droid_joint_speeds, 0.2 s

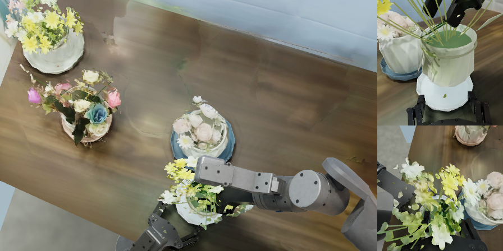R joints 21 48 -54 -123 15 46 39, 263 3 146, 6 66 -75, 100 -8 1, 38. L joints 35 33 37 -101 -4 -19 6, 224 38 27, 73 -61 -30, -64 -77 0, 72. Camera 124 20 1152, 25 3 -97, 11 -99 0

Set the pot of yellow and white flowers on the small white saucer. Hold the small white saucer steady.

[-0.06, -0.12, -0.07, 0.07, -0.05, 0.03, -0.14, 1.00, 0.00, 0.00, 0.00, 0.00, 0.00, 0.00, 0.00, 0.00]
